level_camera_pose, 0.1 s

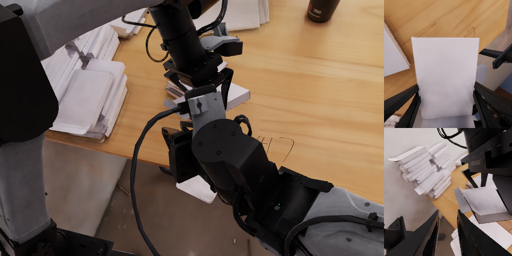R -70 413 214, -59 39 70, 80 36 48, 34. L -16 444 297, 27 90 -33, 61 -43 -66, 86. Camera 558, -9 88 46, 100 10 0
R483603303441539570580536548034 L496611324527590467561457434086

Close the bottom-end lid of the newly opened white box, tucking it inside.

R482601303440538570580537548033 L496611324527590467561457434083
